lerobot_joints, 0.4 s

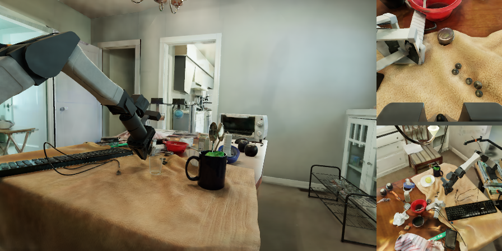R joints 26 138 108 -16 0 5, 534 266 36, 62 31 -72, 38 -92 -7, 11. Camera 177 -388 235, 67 74 -9, 74 -67 5
{"j1.pos": 26.0, "j2.pos": 138.2, "j3.pos": 108.2, "j4.pos": -16.1, "j5.pos": -0.4, "j6.pos": 5.4, "grip.pos": 15}

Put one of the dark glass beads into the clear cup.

{"j1.pos": 22.2, "j2.pos": 121.2, "j3.pos": 98.5, "j4.pos": -16.1, "j5.pos": 0.1, "j6.pos": 0.5, "grip.pos": 0}
